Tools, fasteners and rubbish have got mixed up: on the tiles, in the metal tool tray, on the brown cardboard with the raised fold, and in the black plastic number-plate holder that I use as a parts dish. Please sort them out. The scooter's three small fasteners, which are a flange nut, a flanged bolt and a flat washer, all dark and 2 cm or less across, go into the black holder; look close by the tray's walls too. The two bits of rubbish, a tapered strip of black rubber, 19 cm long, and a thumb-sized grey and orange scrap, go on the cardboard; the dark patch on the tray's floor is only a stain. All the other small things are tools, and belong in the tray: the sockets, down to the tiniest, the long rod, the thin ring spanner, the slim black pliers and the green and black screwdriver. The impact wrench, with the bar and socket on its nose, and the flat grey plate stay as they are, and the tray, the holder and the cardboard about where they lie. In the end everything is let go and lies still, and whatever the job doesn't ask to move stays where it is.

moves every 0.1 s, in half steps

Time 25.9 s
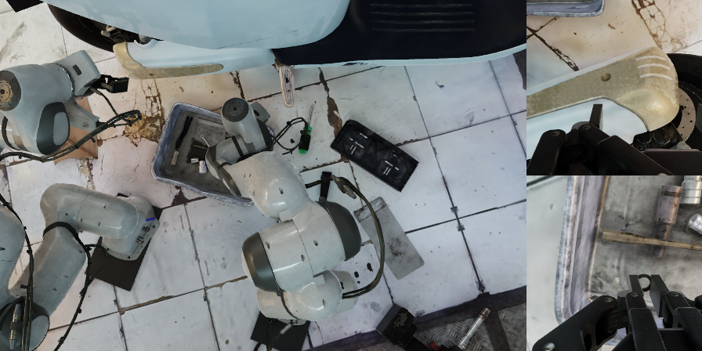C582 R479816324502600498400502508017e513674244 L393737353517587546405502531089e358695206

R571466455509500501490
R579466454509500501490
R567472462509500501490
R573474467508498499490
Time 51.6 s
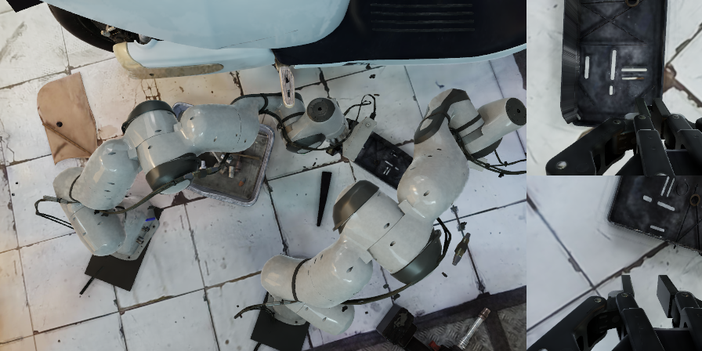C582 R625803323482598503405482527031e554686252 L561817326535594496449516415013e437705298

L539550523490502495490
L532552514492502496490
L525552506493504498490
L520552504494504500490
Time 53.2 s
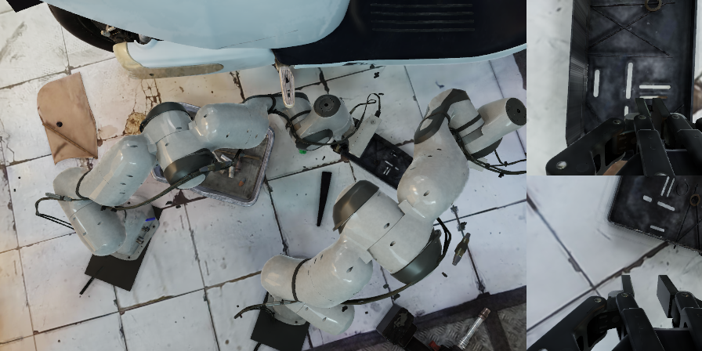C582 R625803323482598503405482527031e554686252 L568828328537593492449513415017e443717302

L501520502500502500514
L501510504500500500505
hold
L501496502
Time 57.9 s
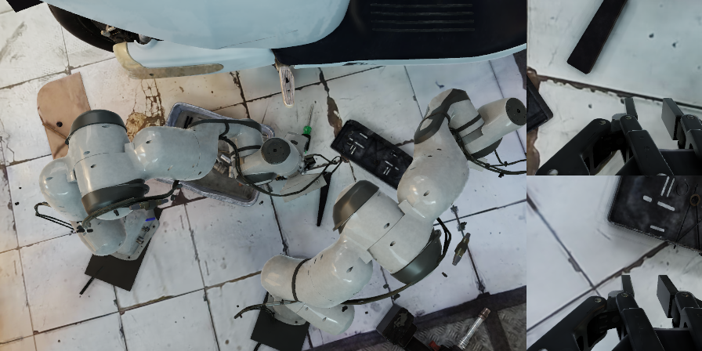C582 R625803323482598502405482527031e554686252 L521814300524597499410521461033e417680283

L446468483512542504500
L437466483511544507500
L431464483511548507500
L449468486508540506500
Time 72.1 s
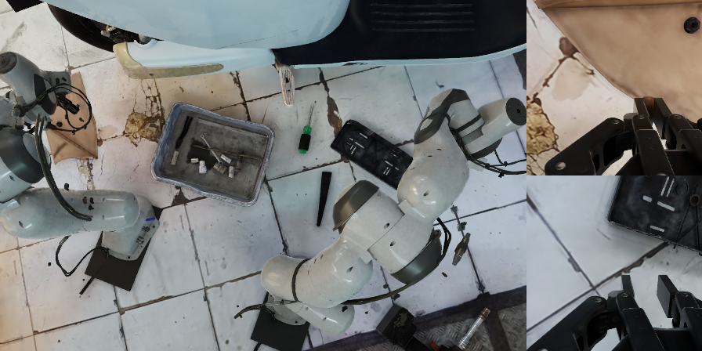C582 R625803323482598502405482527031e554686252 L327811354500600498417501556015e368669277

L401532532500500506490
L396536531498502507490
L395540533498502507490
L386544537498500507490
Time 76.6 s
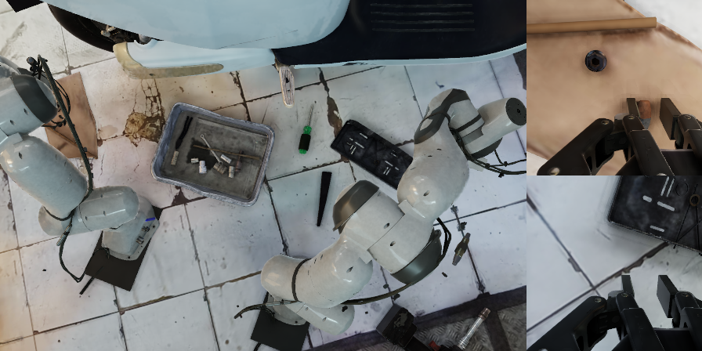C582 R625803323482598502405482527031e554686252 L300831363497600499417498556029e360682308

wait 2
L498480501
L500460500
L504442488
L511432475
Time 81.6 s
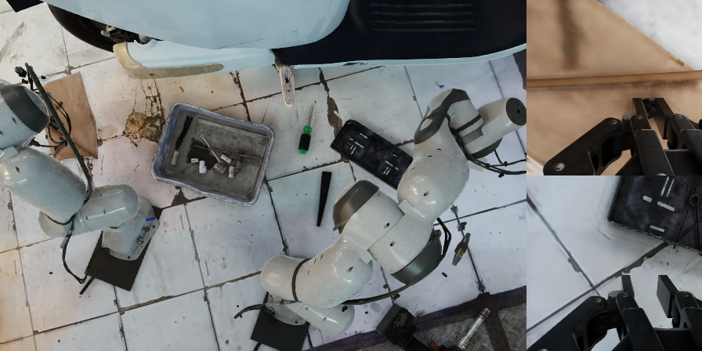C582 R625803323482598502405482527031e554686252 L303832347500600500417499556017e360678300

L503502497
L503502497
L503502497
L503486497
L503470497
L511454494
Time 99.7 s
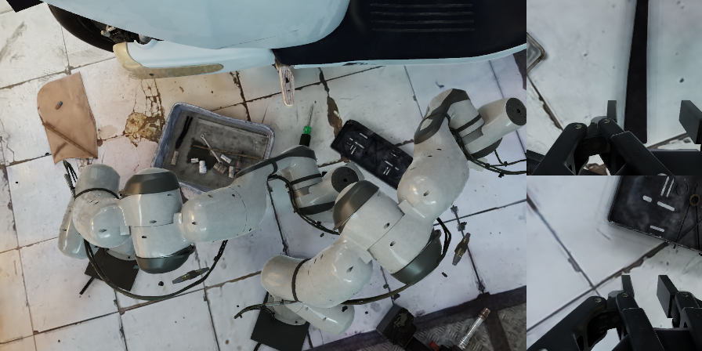C582 R625803323482598502405482527031e554686252 L543816283500600501401500517064e439696257

hold
L505504503
L505502503
L507502502
L507502502
L507502502
L507502502
L507502502
L507530502500502500483
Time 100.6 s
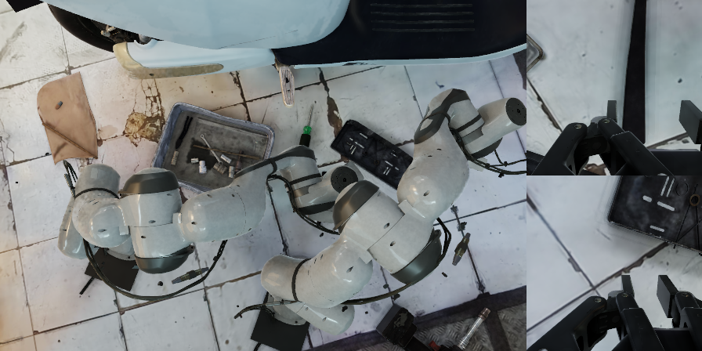C582 R625803323482598502405482527031e554686252 L542816283500600501401500517063e439696256

L508558499500502500483
L508574499500502500485
L508584497
L508572499
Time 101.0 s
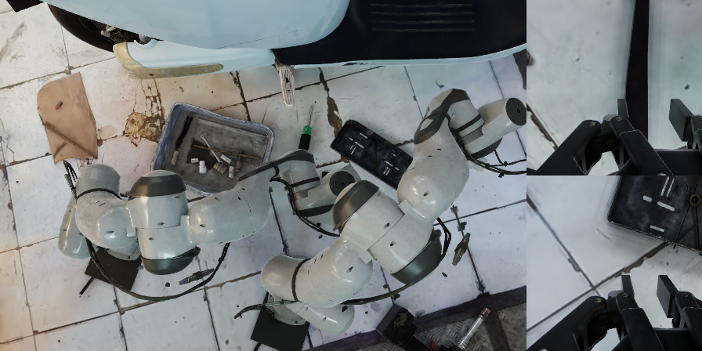C582 R625803323482598502405482527031e554686252 L542825283499600503402498517047e442700256

L510556499
L513540500
L515532499495500497500
L514522497495500497500
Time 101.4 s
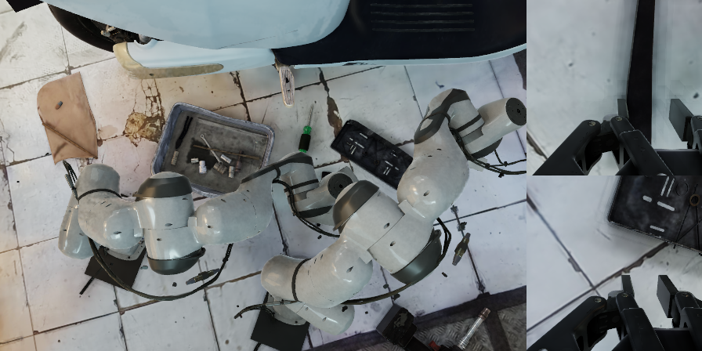C582 R625803323482598502405482527031e554686252 L541830283499600504401498517047e444703255

L514516497495500497500
L514512497495500497500
L511508496493500498500
L511508496493500498500
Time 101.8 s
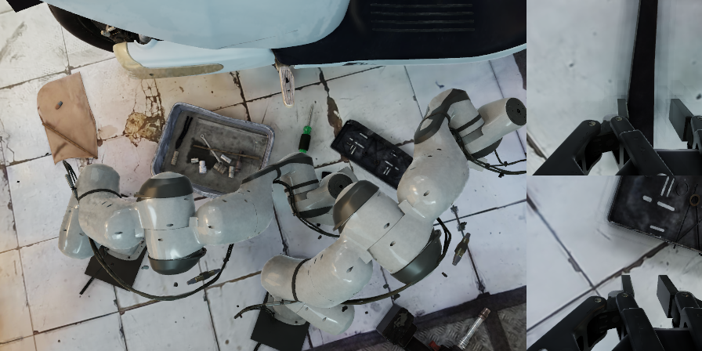C582 R625803323482598502405482527031e554686252 L542831283499600503401498517047e445703255

L511510496493500498500
L508508499495502497460
L506508500497502499460
L504504501497502499460
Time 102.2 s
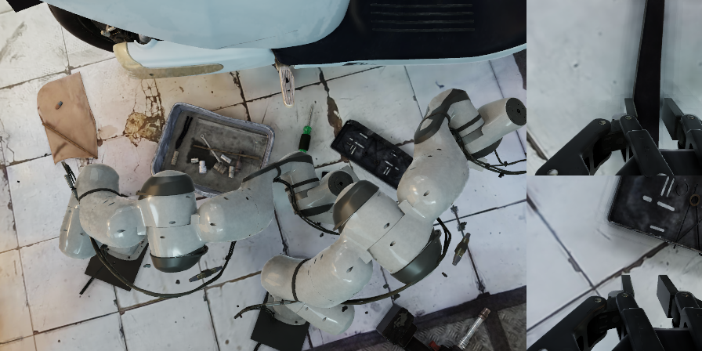C582 R625803323482598502405482527031e554686252 L543832283500600501401500517030e445704256

L502502499500502500467
L499500498500502500473
L499500498500500500473
L499500498500500500473
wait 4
L499488498
L499474498
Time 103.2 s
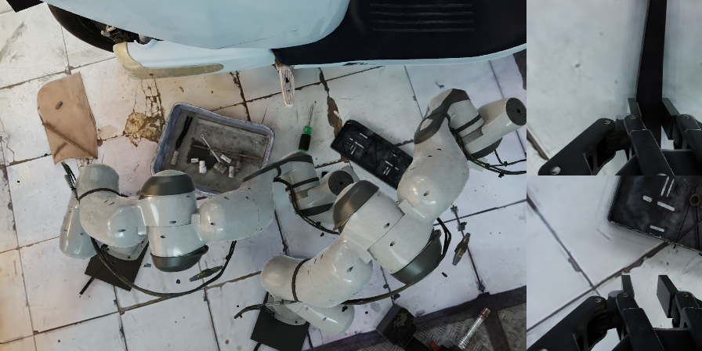C582 R625803323482598502405482527031e554686252 L543832283500600501402500517027e445704257

L496452501
L492432507
L472424524499500498490
L455420541499500498490
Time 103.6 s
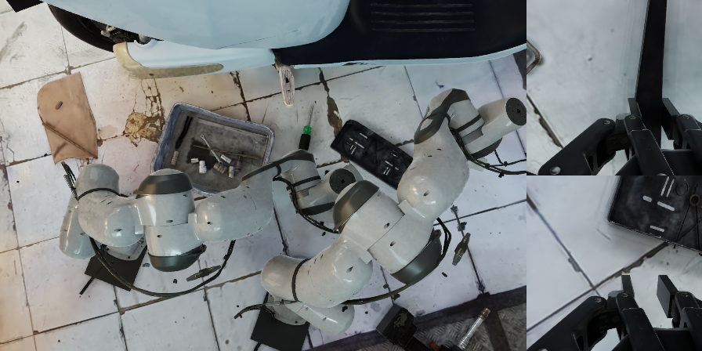C582 R625803323482598502405482527031e554686252 L545826284503600501402503517027e444702257

L449438536
L451458525
L459474510
L465482503
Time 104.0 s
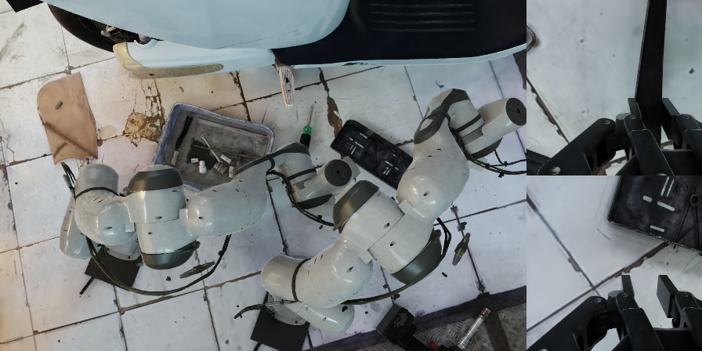C582 R625803323482598502405482527031e554686252 L543822288504600500402504517027e441698258

L471484501
L473484503
L477482501
L482484502
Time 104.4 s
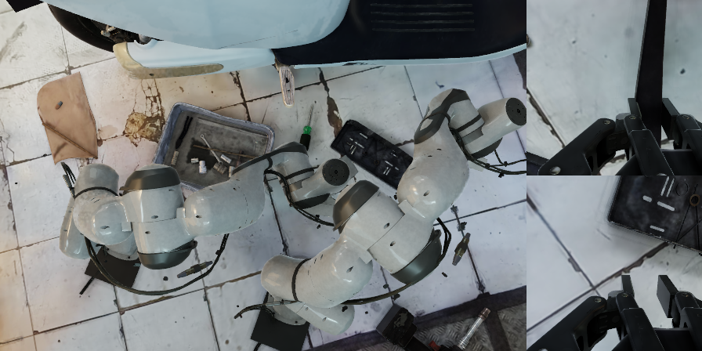C582 R625803323482598502405482527031e554686252 L540821288503600500402503517027e440696259

L488490502
L494496502
hold
L503504501
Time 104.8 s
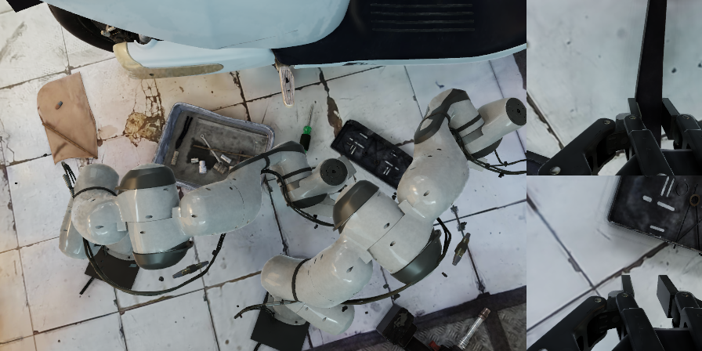C582 R625803323482598502405482527031e554686252 L539819288503600500402503518027e438695259

L503504501
L504504501
L505504503
L505504503
L505504503
L505504503
L504504501
L488498521501498497490
L472494541500498494490
L452488558501498491490
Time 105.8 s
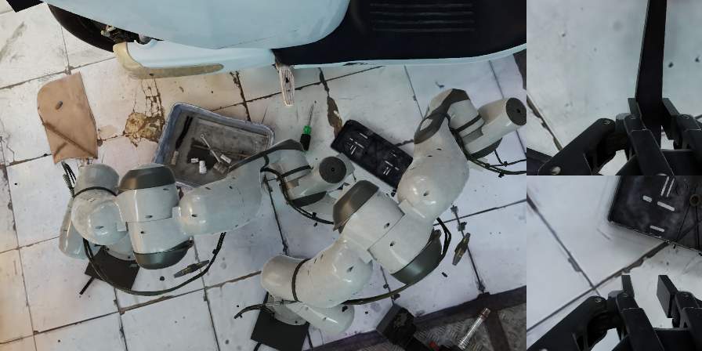C582 R625803323482598502405482527031e554686252 L537820291502600501401502516027e438694259

L436482568500500487490
L430476562497502486490
L421470554496502487490
L417468549496502487490
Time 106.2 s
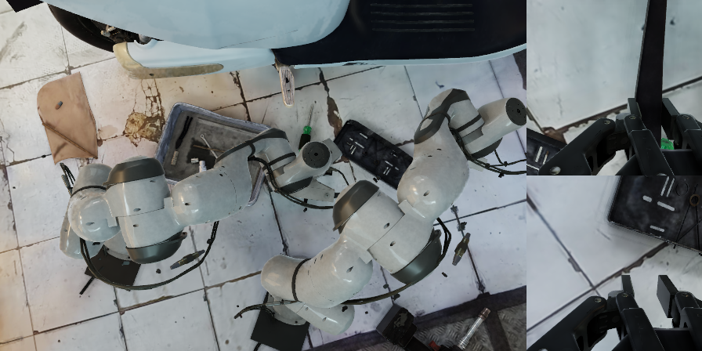C582 R625803323482598502405482527031e554686252 L530819301505600503401505515027e435691262

L419468542496502487490
L414466538496502487490
L410464533497502486490
L414464527497502486490
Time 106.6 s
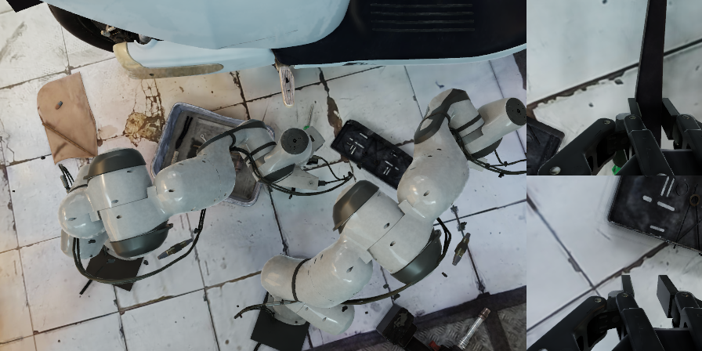C582 R625803323482598502405482527031e554686252 L518816310509600503401508513027e427684265

L410460522498502488490
L407458519499500490490
L416458514499502492490
L413456511497500492490
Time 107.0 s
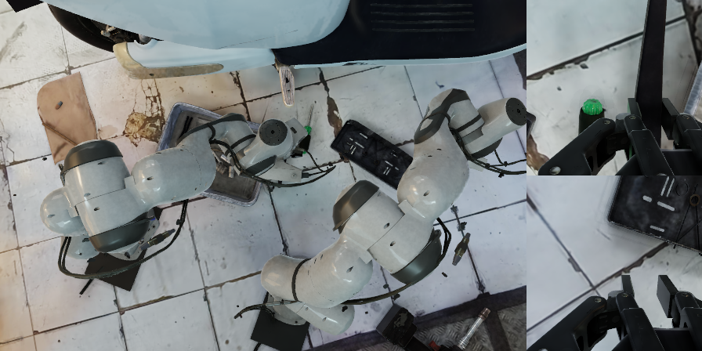C582 R625803323482598502405482527031e554686252 L506813315510599504401509511027e418678268

L410454507497500492490
L420458502499498492490
L417458499500496494490
L414458495500496494490
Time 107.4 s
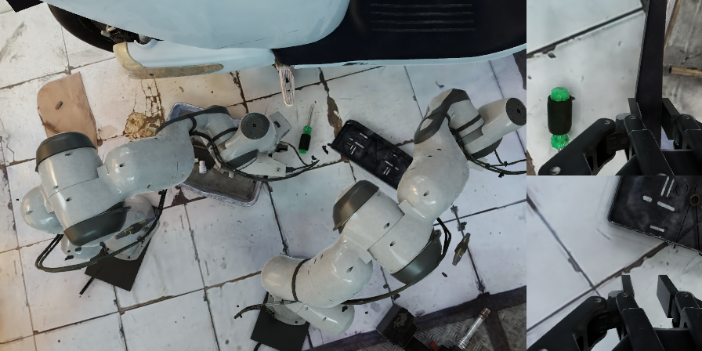C582 R625803323482598502405482527031e554686252 L494809319508600505401508510027e407674271

L418460494498496494490
L411460494497494492490
L408460495496494493490
L403460495496492493490
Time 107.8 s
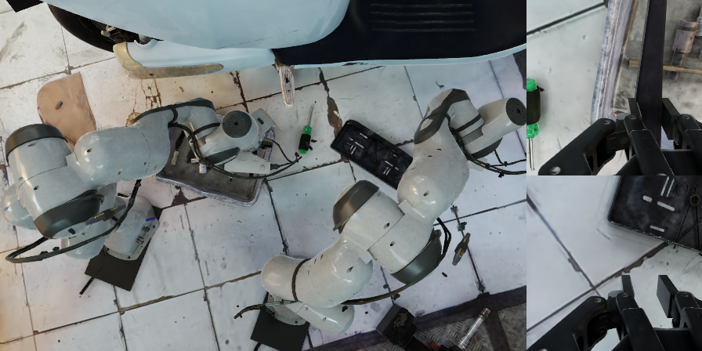C582 R625803323482598502405482527031e554686252 L482807321507600507400506507027e395670274

L423464492496494493490
L422466495494494494490
L418470496494494494490
L408472502494494496490
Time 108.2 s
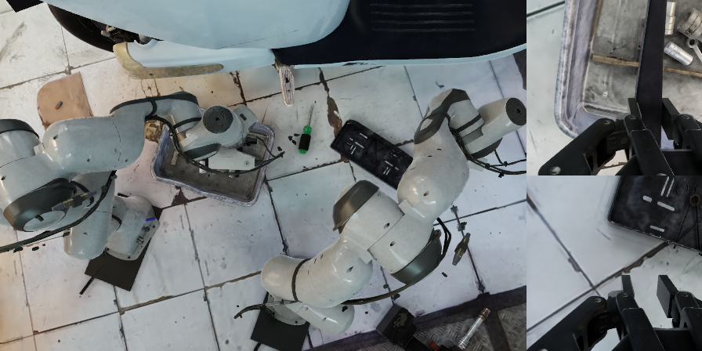C582 R625803323482598502405482527031e554686252 L469804322505600506400505504027e383669276

L423474499496496495490e398498492
L423474499496496495490e397502484
L422476499496496495490
L412478502497496497490
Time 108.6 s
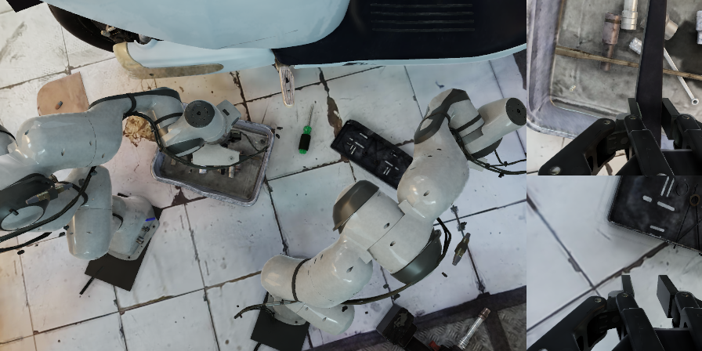C582 R625803323482598502405482527031e554686252 L457804325504600505400504500027e372669276

L429480501498496494490
L426480500498496494490
L424482500498496494490
L413484504499496496490
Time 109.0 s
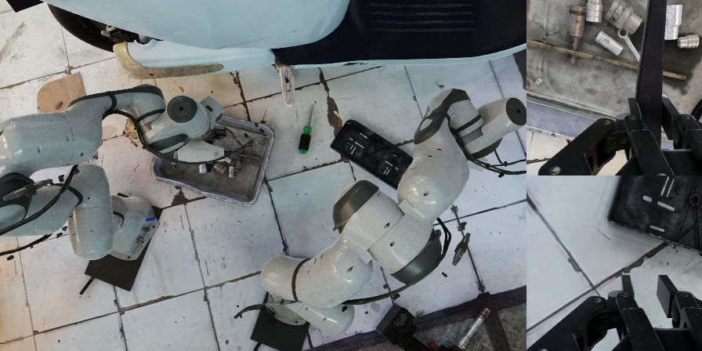C582 R625803323482598502405482527031e554686252 L445804327502600504400502497027e363670273

L431482502
L429484501498498494490
L425484502498498494490
L413486506499498496490
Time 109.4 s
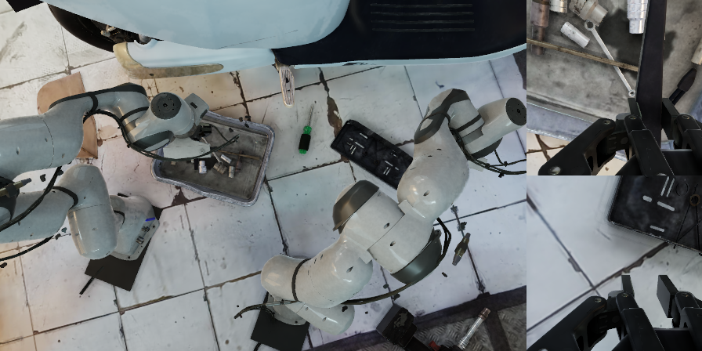C582 R625803323482598502405482527031e554686252 L435804328500600503400500493027e356671270

L430486505
L429486503500500494490
L425488502500500494490
L415488504501500496490
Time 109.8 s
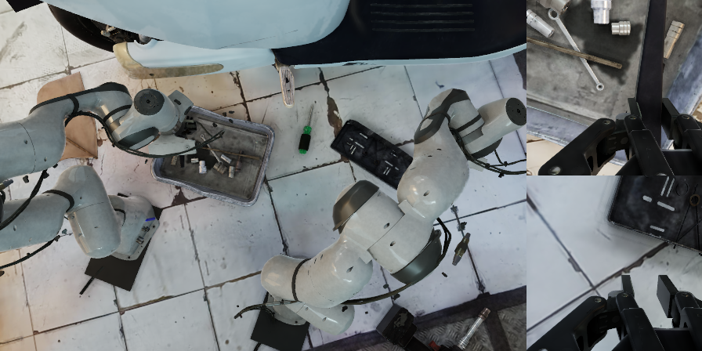C582 R625803323482598502405482527031e554686252 L423804330498600503400498490027e348673265

L431488502500500494490
L431488502500500494490
L427488504502500493490
L417490505503498495490
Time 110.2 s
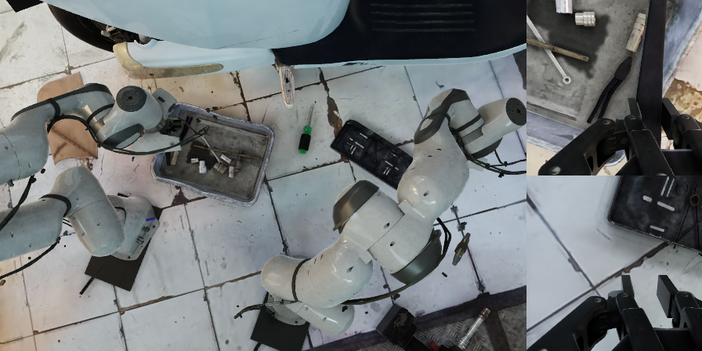C582 R625803323482598502405482527031e554686252 L409805331496600502401496487027e342676257

L434490504502500493490
L434490504502500493490
L430492507502500493490
L418494509503498495490
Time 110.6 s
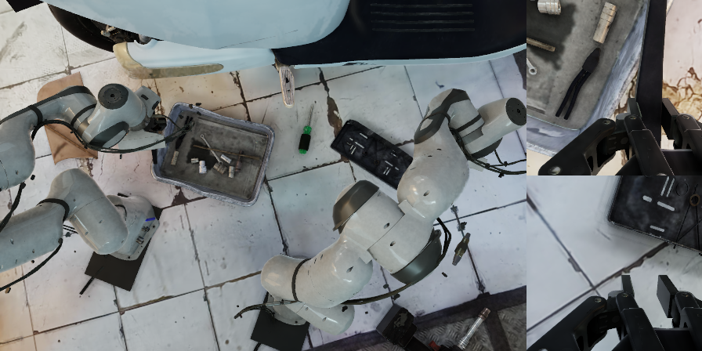C582 R625803323482598502405482527031e554686252 L399805333496600501401496484027e339679250

L435494507504500494490
L433494508504500494490
L430494511504500494490
L420496512503498495490e481530445
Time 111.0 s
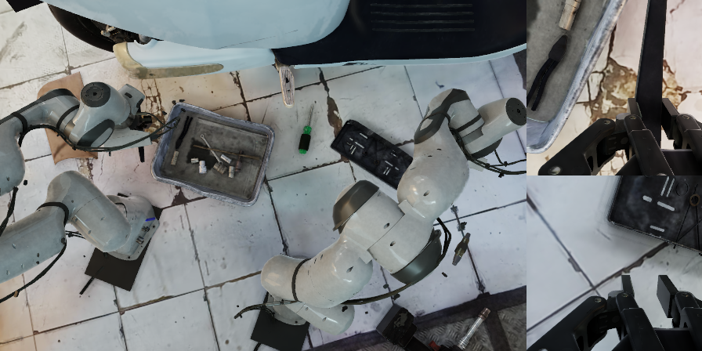C582 R625803323482598502405482527031e554686252 L385806334495600502402495481027e338681243

L434496512e480528454
L432494517504500494490
L427494523505500496490
L414494527505498496490
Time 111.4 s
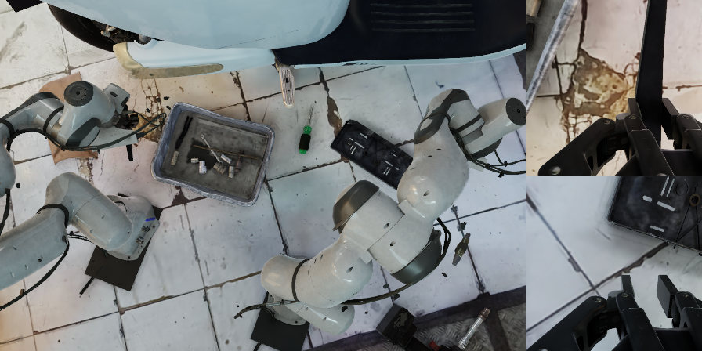C582 R625803323482598502405482527031e554686252 L374807336495600502402496478027e337683240

L431492526
L427496527503498497490
L422498531
L410502535504498499490
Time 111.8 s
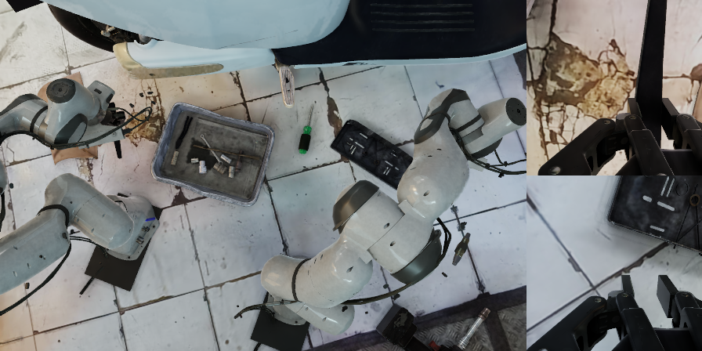C582 R625803323482598502405482527031e554686252 L364808338496600501403497475027e337683238

L402504540
L399506545506498498490
L403506545506498498490e498490532
L402506548504498499490e496488539
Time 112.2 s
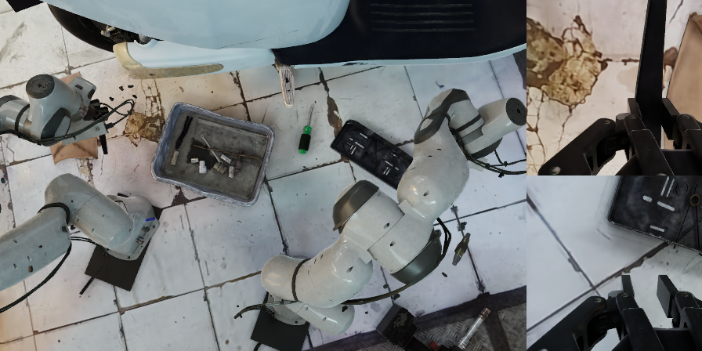C582 R625803323482598502405482527031e554686252 L351809341497600502404497472027e338683240

L405506551504498499490
L414506552
L413508555504500499490
L412512557504500499490
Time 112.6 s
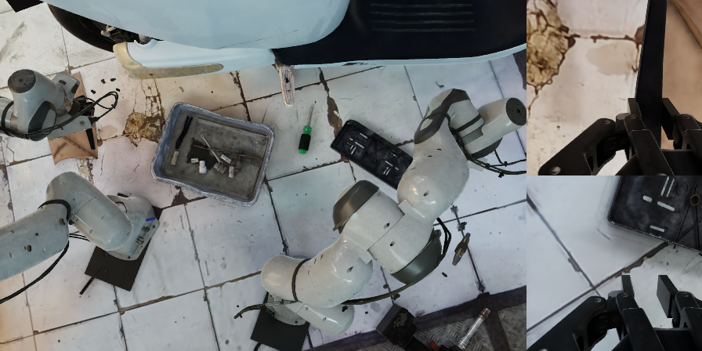C582 R625803323482598502405482527031e554686252 L337812346498600502405498469027e336682246

L422510552
L427520552501500497490
L431528553501498497490
L448522545
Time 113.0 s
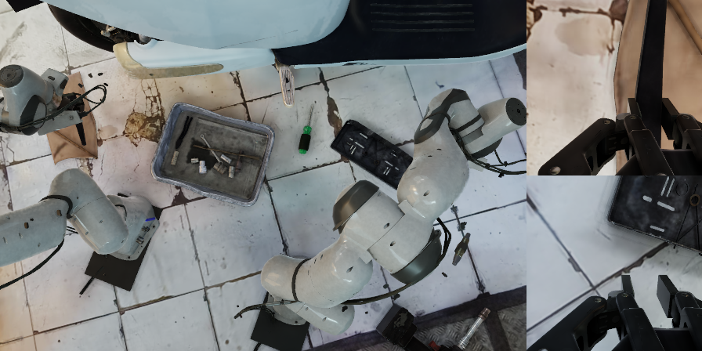C582 R625803323482598502405482527031e554686252 L327817350498600500406499466027e333682255

L461530541
L474534534
L481538530506502498490
L484534527506504498490
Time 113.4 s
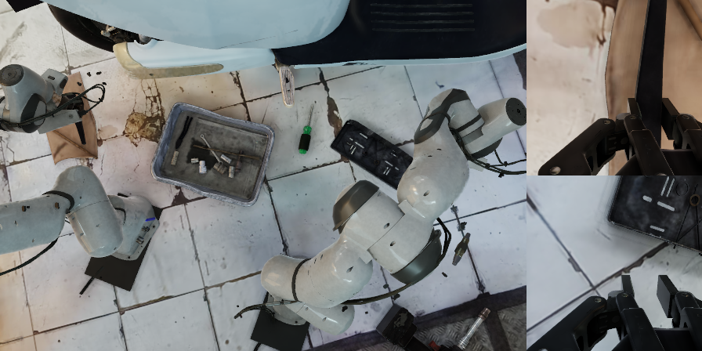C582 R625803323482598502405482527031e554686252 L324823352499600499406499466027e330683262

L486528526506502500490
L488520527508502499490
L491516529508500499490
L493508530508500499490
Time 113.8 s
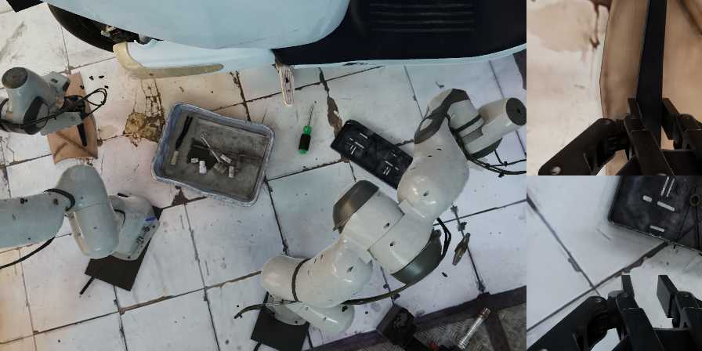C582 R625803323482598502405482527031e554686252 L323828351498600498406498467027e328684266

L493508530508500499490
L496508531509500497490
L496512531509500497490
L496510531509498497490
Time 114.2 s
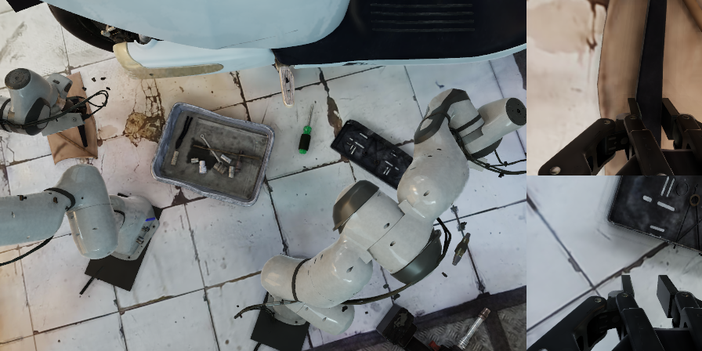C582 R625803323482598502405482527031e554686252 L323830351497600498405497468027e328685267

L496506531509498495490
L498500532509498495490
L498498532509500495490
L498498530509500495490
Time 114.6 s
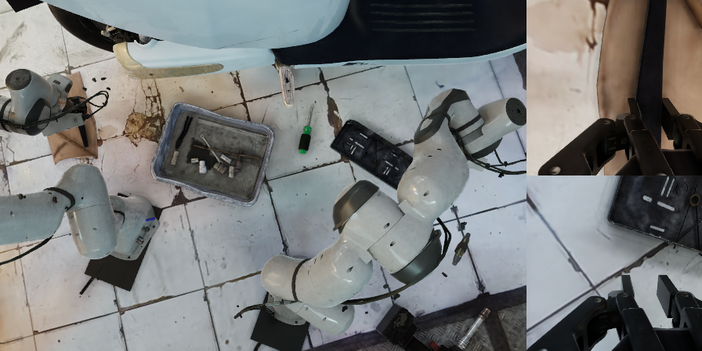C582 R625803323482598502405482527031e554686252 L323831352498600499406497467027e327686268

L498498530509500497514
L498498526508500497514
L499498517506500498514
L499498509504500499507
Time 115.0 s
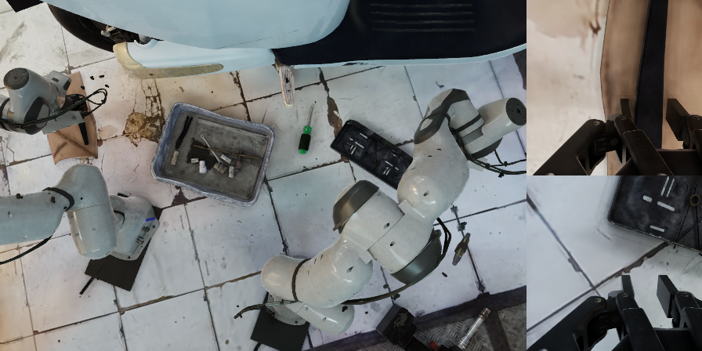C582 R625803323482598502405482527031e554686252 L322830355499600502405500467041e325687268

hold
hold
hold
hold
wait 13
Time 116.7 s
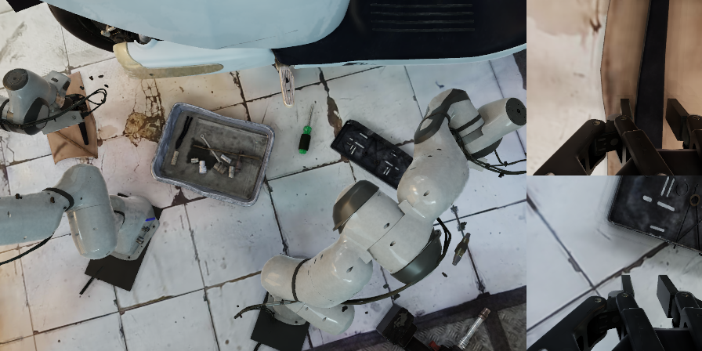C582 R625803323482598502405482527031e554686252 L322831355499600503406500467041e325687267

hold
hold
hold
hold
